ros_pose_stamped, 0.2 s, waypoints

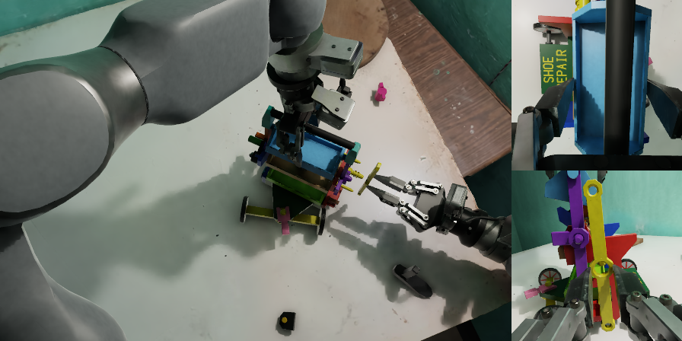R 456 -55 122, 39 92 0, 92 -39 0, 22. L 484 75 201, -21 -20 -96, -92 38 12, 65. Camera 183 140 922, 33 2 -94, 6 -100 0
right_pose: {position: {x: 0.4560, y: -0.0547, z: 0.1217}, orientation: {x: -0.590, y: -0.392, z: -0.587, w: 0.392}}
right_gripper: {position: 0.0218}
left_pose: {position: {x: 0.4836, y: 0.0755, z: 0.2011}, orientation: {x: 0.558, y: -0.817, z: 0.024, w: 0.143}}
left_gripper: {position: 0.0651}

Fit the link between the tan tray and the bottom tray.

right_pose: {position: {x: 0.4559, y: -0.0547, z: 0.1215}, orientation: {x: -0.589, y: -0.393, z: -0.588, w: 0.391}}
right_gripper: {position: 0.0000}
left_pose: {position: {x: 0.4805, y: 0.0744, z: 0.2012}, orientation: {x: 0.549, y: -0.826, z: 0.067, w: 0.112}}
left_gripper: {position: 0.0241}
